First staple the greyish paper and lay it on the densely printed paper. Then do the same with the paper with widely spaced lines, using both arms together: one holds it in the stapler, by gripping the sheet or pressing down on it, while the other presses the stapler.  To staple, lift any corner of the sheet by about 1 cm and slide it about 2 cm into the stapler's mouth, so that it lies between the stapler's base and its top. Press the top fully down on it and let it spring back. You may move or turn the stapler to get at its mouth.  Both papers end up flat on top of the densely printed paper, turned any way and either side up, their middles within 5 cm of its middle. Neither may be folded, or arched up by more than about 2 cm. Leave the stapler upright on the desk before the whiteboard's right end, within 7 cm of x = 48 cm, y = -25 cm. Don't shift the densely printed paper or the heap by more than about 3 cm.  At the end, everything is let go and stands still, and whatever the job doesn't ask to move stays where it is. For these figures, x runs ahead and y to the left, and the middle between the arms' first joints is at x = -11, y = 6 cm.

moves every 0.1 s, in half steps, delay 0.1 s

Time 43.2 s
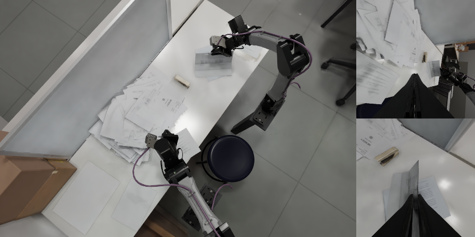C578 R545768400431572496494499600008 L486738289483564575518427566000

R497568554 L471476411505478503500
R496568547 L473478412505480503500
R496566540 L474478413505482503500
R497560531 L478478415505484503500
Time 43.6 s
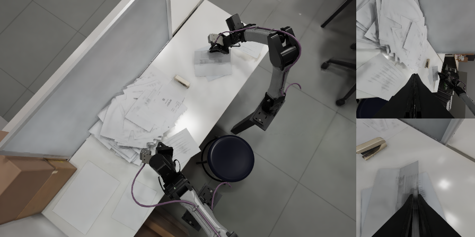C578 R545778409431572496494499600008 L480737274472564571508428568000

R498554525 L479480416505484503500
R499542516 L483482418505486503500
R501534510 L484482419504486505500
R502524501 L484482419506488506500
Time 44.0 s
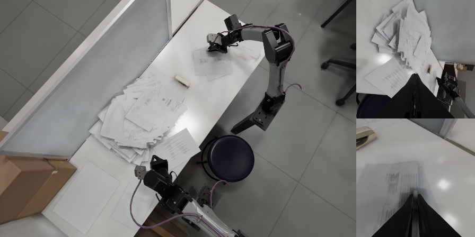C578 R544784414430572497493498600008 L473735260464564567499428569000

R502520497 L483482421506488506500
R504520493 L494484449506496506500
R504520493494498499493 L499484460504498505500
R505520492494500499493 L500482462505498508500
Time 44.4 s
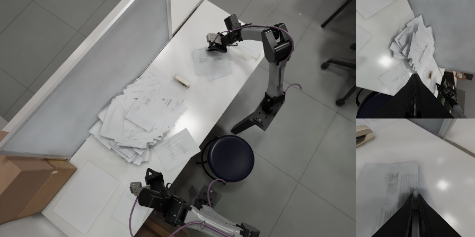C578 R544784415430571497493497600008 L469735247457565563492428568000

R505520492494500499493 L493480455505494508500
R505518492494500499493 L496476472505498510500
R504514493494500499493 L500476481505502510500
R503508492 L501474484505502510500
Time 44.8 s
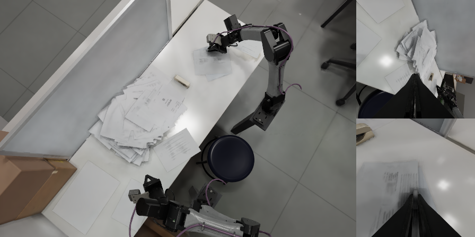C578 R544786415430571496493498600008 L467736241455566561487428568000

R501504494 L496472481505498510500
R500500496 L496472483505500510500
R500500496 L497470486504500512500
R502500497 L496468491504500512500
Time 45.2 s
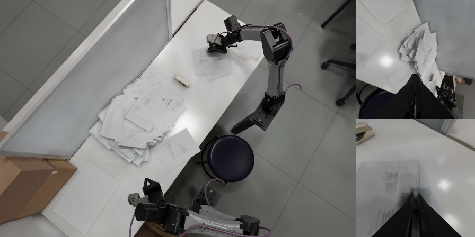C578 R544787414430571496493499600008 L466736237454566560485428568000

R501500498500500500527 L495468492504500512500
R501500498500500500527 L494466491506500513500
R501500498500500500520 L492466490506500513500
L493466496506502513500
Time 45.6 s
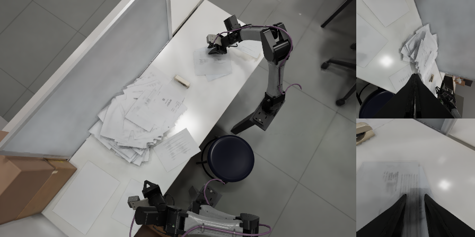C578 R544787414430572495493499600033 L466737235453566559484428567000

L496466502504502512500
L498466503503504514500
L498466503503502514500
L498466503503502514500
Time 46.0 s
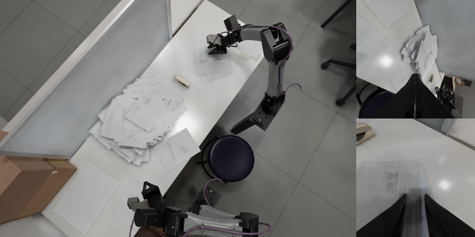C578 R544787414430572495493499600033 L466737234453566559484428567000

L498466503504502512500
L498468503504502512500
L500476504504502509500
L499490502
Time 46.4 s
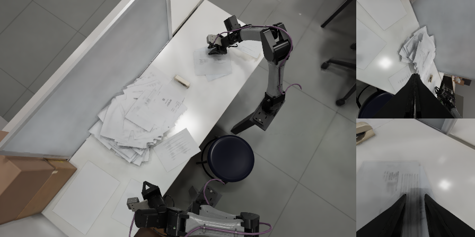C578 R545787414430572495493500600034 L466733234451563561487426566000

L497496501
hold
hold
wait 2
R499488502
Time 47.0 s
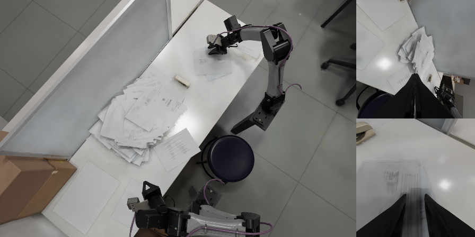C578 R545787414430572495493500600034 L466732235451562561489426566000

R499478502500504500500
R497460493500510500500
R494442487502516501500
R489446465503520502500
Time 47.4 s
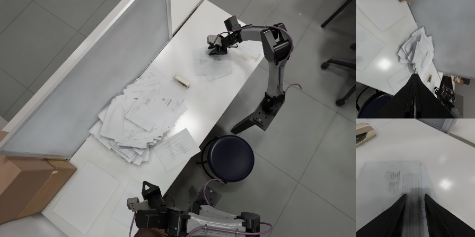C578 R545786412431572495494502600034 L465732235450561561489426566000

R481458448506524501500
R473478434506524499500
R471486437507528500500
R470482450511530502500
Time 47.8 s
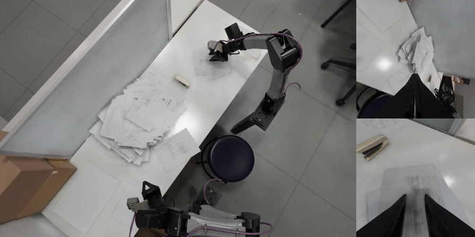C578 R544782399431572498501505600034 L465732235450561561489426566000

R473478457512534503500
R471474460514534504500
R469474459514534504500
R467474458513536506500
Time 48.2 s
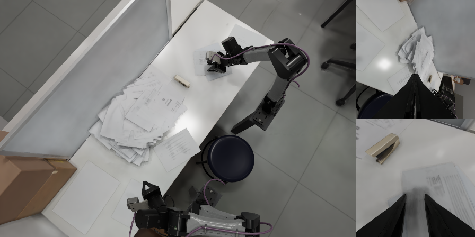C578 R542783384433574504511505599034 L465732235450562561489426566000

R470474458513536506500
R470474458512538507500
R472472459512540507500
R470474458511540509500
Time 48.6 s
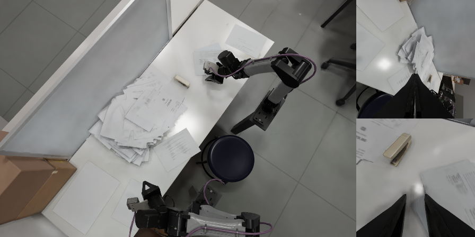C578 R539783370436576511520503598034 L465732235450562561489426566000

R470472458511542509500
R473474457511542509500
R473472457510542511500
R474472455510544511500
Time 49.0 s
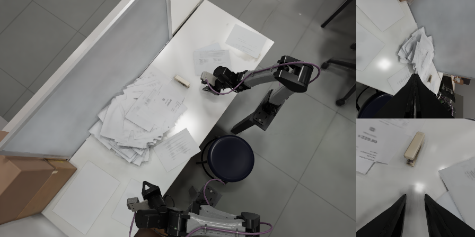C578 R536783356438577518529501596034 L465732235450562561489426566000

R474472455509544513500
R478474453509544513500
R477474455509544513500
R473472452509546513500
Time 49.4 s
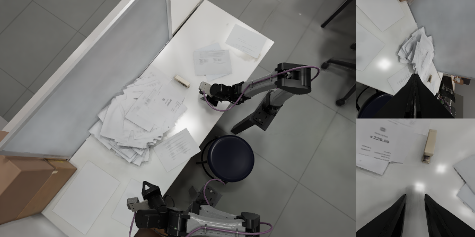C578 R534783344440577524538500593034 L465732235450562561489426566000

R470474450510546511500
R474480448508546510500
R480486450507544507500
R482488449509544508500
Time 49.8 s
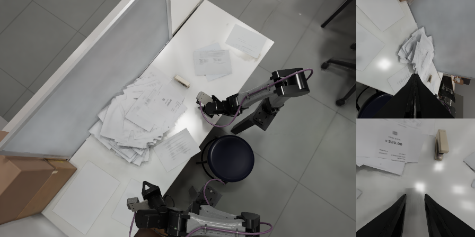C578 R529782329444576533550500587034 L465732235450562561489426566000

R484488447509542508500
R485488445509542508500
R486486444509542508500
R486486444511540509500
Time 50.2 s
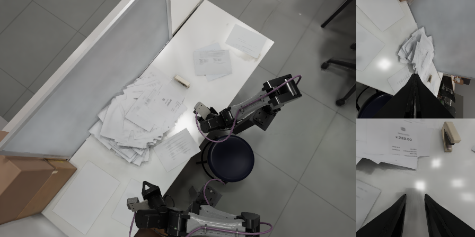C578 R526782316449576539561500580034 L465732235450562561489426566000

R488488443512538507500
R493490444515538507500
R493490444515536507500
R494488449515534507500
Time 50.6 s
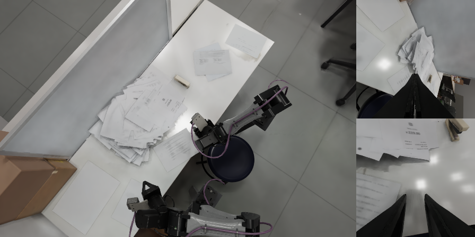C578 R523782303454577544570501572034 L465732235450562561489426566000

R498488461515530507500
R500486474516526505500
R503488492517520506500
R500488496517516506500
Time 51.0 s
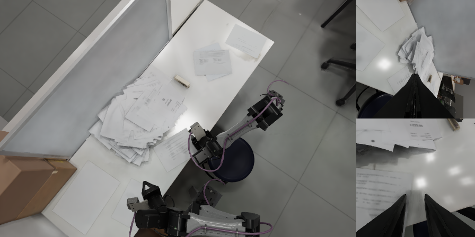C578 R521782291460577550579501562034 L465732235450562561489426566000

R499488497517512506500
R494488491516510508500
R494488491516508508500
R495488492516508508500
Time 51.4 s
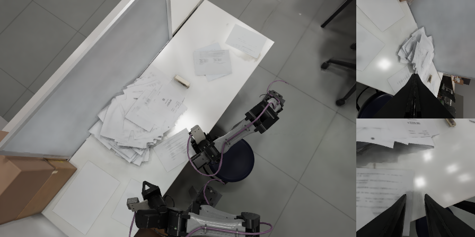C578 R521782288464577552582500557034 L465732235450562561489426566000

R495488497516506508500
R492488497516506508500
R493488496516504508500
R490490496515504507500
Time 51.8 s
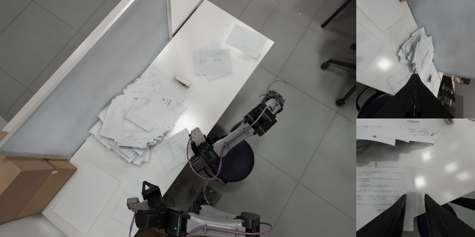C578 R521782286465577554584500555034 L465732235450562561489426566000

R494490501516502505500
R494490506516500505500
R495490508515500507500
R495492508515500507500
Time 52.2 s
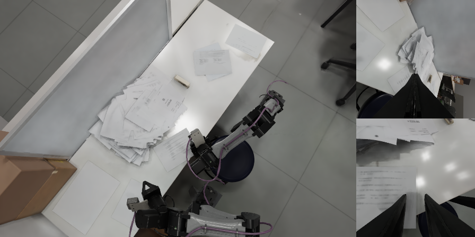C578 R520782284466577555585499553034 L465732235450562561489426566000

R495492508515500507500
R493492507515500507500
R493492507515498507500
R494490506510498506500
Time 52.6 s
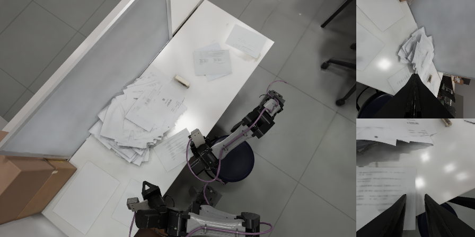C578 R520782285466575557585498553034 L465732235450562561489426566000

R496492507507500504500
R495494504
R497496501
hold
